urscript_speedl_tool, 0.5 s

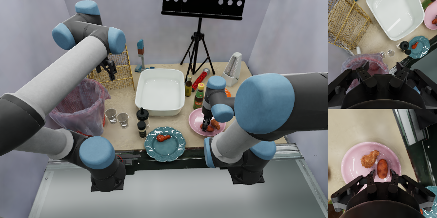R 213 833 630, -1 100 -1, -38 -1 -92, 48. L -265 563 710, 0 100 -1, 78 0 -63, 85. Camera 867, -1 75 67, 100 1 0

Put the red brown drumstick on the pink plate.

speedl(in_tool([-0.085, 0.069, -0.152, 0.00, 0.00, -0.40]), a=5) # right
rq_move(64) # right
speedl(in_tool([0.000, 0.000, 0.000, 0.00, 0.00, 0.00]), a=5) # left
rq_move(0) # left
